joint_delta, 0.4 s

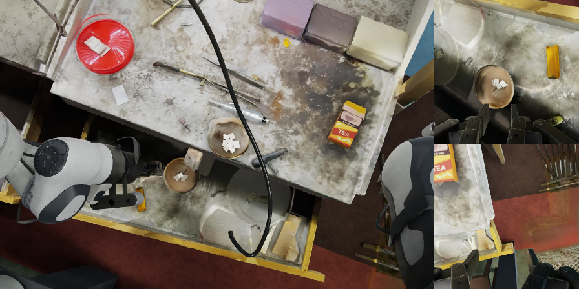R joints -7 11 -6 -123 1 125 -5, 514 -415 151, -14 2 -99, -14 -99 0, 66. L joints 6 38 -16 -151 17 203 132, 409 117 -64, 19 -31 -93, -38 85 -36, 32. Camera 314 -98 968, 21 8 -97, 35 -94 0

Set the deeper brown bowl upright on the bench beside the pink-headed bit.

R500500500500500500500499 L448572541549480520523499
